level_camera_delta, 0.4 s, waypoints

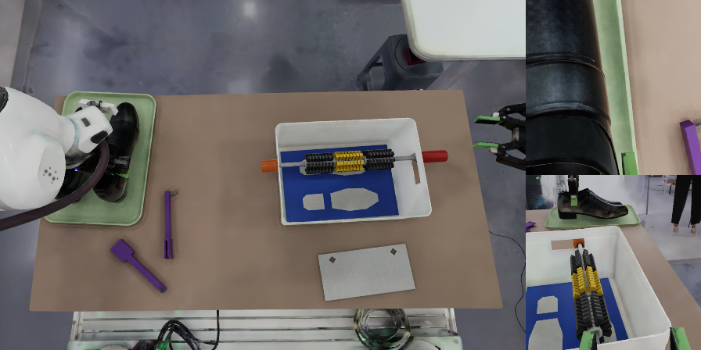R 457 623 241, -97 19 17, 15 -8 98, 50. L -340 751 186, 14 99 -5, 99 -14 -7, 5. Camera 847, 0 97 23, 100 0 0

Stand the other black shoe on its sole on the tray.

R500500500500500500499 L498511499501499500495
